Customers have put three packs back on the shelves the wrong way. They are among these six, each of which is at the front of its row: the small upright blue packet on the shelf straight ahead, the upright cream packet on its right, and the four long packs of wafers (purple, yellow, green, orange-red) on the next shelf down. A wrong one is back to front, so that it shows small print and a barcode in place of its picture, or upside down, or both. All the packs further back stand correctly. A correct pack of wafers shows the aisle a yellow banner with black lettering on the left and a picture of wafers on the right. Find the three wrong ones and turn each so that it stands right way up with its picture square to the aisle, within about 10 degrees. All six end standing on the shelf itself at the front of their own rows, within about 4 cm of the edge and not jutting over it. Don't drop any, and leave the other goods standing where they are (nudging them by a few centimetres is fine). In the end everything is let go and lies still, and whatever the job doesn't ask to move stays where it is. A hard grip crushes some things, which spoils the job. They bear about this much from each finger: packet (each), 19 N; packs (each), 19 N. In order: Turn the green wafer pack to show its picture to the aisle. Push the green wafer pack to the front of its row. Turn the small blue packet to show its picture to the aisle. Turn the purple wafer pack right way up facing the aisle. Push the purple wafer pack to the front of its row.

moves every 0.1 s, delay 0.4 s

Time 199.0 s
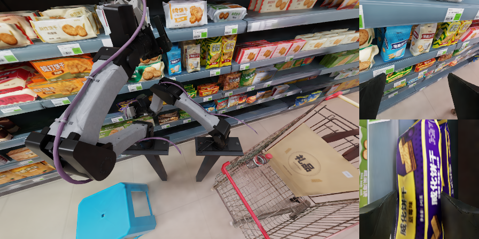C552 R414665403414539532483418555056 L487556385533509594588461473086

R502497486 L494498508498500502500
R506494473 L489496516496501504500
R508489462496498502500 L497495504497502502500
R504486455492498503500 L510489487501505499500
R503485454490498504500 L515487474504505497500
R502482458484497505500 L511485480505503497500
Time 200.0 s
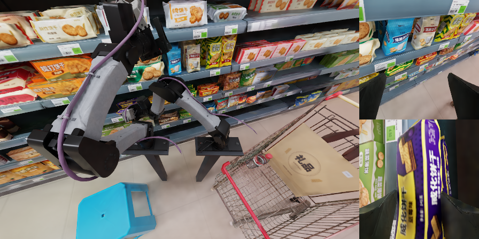C552 R417658388411537526485421559056 L487555382536512592587460471086

R515479471469495504500
R523479475469497502500
R529480481468498501500
R534480486469500501500
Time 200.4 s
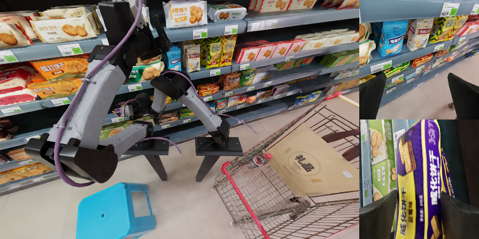C552 R418648380408535516489435575056 L487555382537512592587459471086

R536481488471501500500
R529490488476500499500
R529491489478501499500
R533492490477502499500
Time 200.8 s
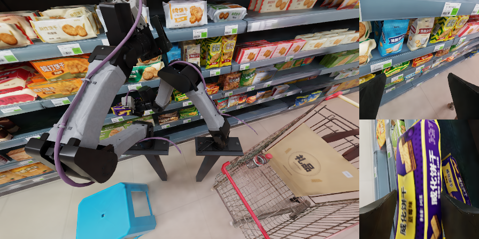C552 R426638375406534506491458590056 L487556382536512593587459472086

R534493491478503498500
R535490494479505500500
R537490493480505500500
R539492493479506500500
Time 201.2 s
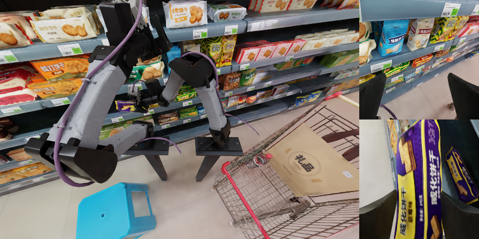C552 R436631374406534503495477597056 L487556382536512593587459472086

R539492495480507500500
R539493496481508501500
R539494496481508501500
R540494497482510502500
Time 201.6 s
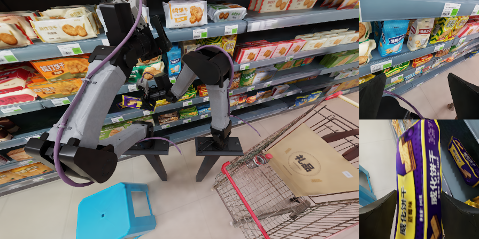C552 R448624374406532506503492600056 L487556382536512593587459472086

R539493499483511503500
R536495499485511503500
R534494502487513505500
R534493504488514506500
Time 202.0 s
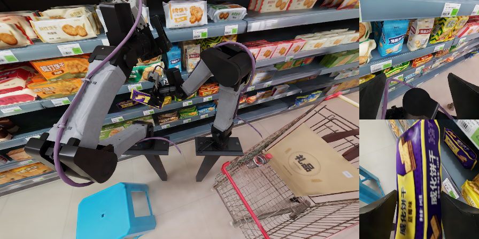C552 R461617376405530513515506599056 L487556382536512593587459472086

R528496505490513505500
R526491511493515507500
R526488515495517508500
R522493514495515506500
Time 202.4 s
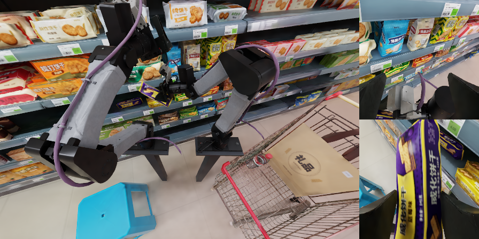C552 R473610377406524524528514595056 L487556382536512593587459472086

R519490515497515508500
R519487517498515509500
R516492516497514508500
R515487517499514509500
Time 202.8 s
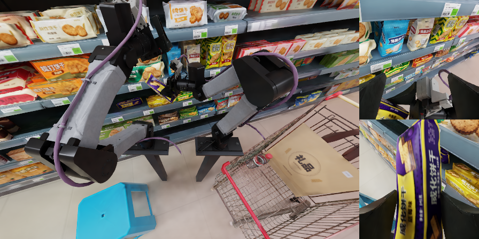C552 R481602381409514538540517590056 L487556382536512593587459472086

R515484517500514510500
R514488515499512509500
R514484515500512510500
R513482515501512512500
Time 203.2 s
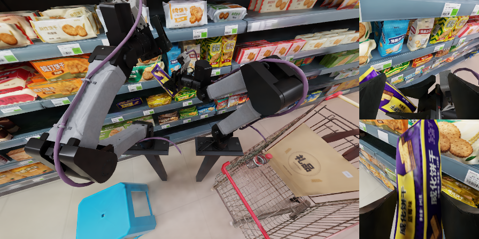C552 R486592384413501549548516586056 L487556382536512593587459472086

R512485514500511510500
R512487513499510510500
R511489512499509509500
R510489512499508509500
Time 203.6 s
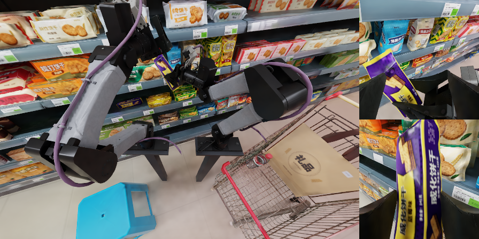C552 R489581387419485556555514583056 L487556382536512593587459472086

R508493512498507508500
R507496511498507507500
R506498511497506506500
R505500510497505505500
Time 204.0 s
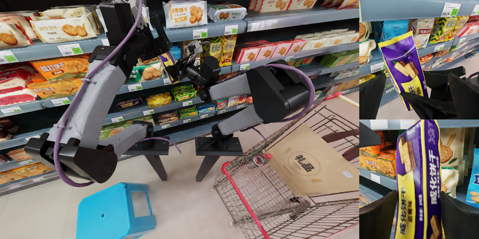C552 R492572389424473560558514580056 L487556382536512593587459472086

R504500509497504505500
R503500509497504505500
R503501509497504504500
R503501509497504504500
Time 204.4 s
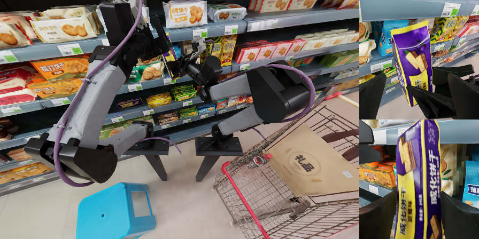C552 R494568390429467562561515578056 L487556382536512593587459472086

R503503509497503503500
R502504509496503503500
R501506509496502502500
R500507509496502502500
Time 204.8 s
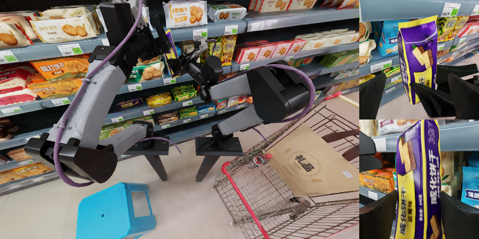C552 R495565390431463562562515577056 L487556382536512593587459472086

R500507508496502501500
R500509509495502501500
R500509509495502500500
R499508507496501500500
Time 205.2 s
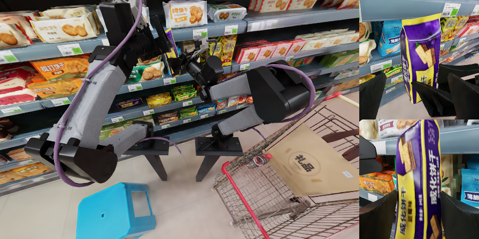C552 R495564390432462562562515577056 L487556382536512593587459472086

R499505505
R499501502
hold
R500497500
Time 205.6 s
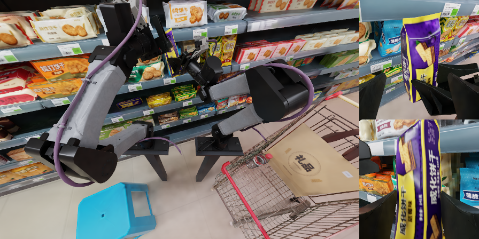C552 R495566391433463564563518576056 L487556382536512593587459472086

R500497500
R500497500
R499497499
R499497499
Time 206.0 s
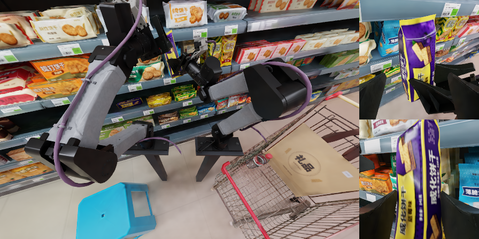C552 R495567392433464565563520575056 L487556382536512593587459472086

R500498500
R500498500
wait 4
L505506510498501499500
L509512519497502498500
L508515518496502498500
L508518518495501498500
L509511516497501498500
L508507513
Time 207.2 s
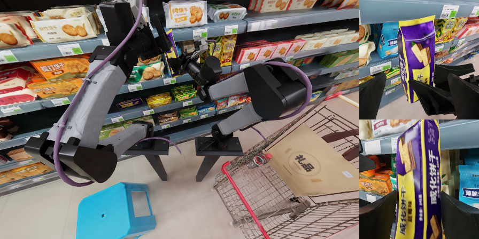C552 R495567392433464565563519575056 L488555384537510593586459470086

L506508512
L505509512
L504509511
L502507510
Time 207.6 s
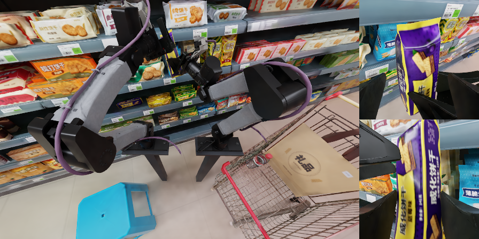C552 R495567392433464565563519575056 L491559390538512591585457470086

L501505507
L501505508
L501505508
L501507510
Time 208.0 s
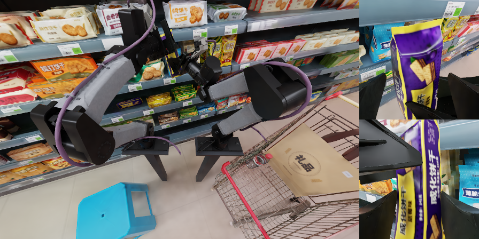C552 R495567392433464565563519575056 L493561393539513591585457470086

L501506507
L500506505
L499504503
L498504503
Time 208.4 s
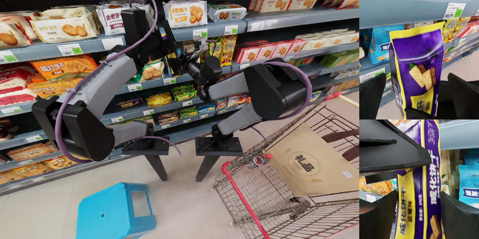C552 R495567392433464565563519575056 L494561395539513591585457470086

L499504503
L499504503
L499503502
L499502501
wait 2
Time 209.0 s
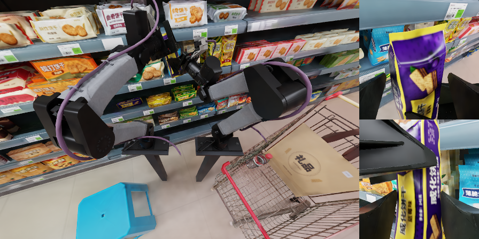C552 R495566392433464565563519575056 L494562396539514591585456471086

L500500500500500500494
L500500500500500500494
L500500500500500500489
L500500500500500500489
